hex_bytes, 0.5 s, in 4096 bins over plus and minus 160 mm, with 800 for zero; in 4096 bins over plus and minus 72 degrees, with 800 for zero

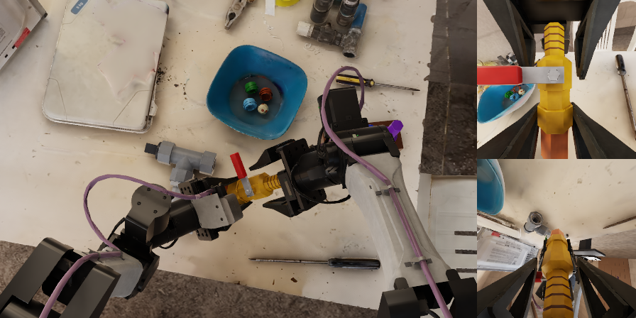R 40 863 168, -70 71 -7, 35 25 -90, 58. L 2 903 164, 85 32 43, 35 26 -90, 40. Camera 990, 0 97 24, 100 0 0

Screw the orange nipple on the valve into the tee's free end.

8047FC804800800800D59800800800800800800FFF
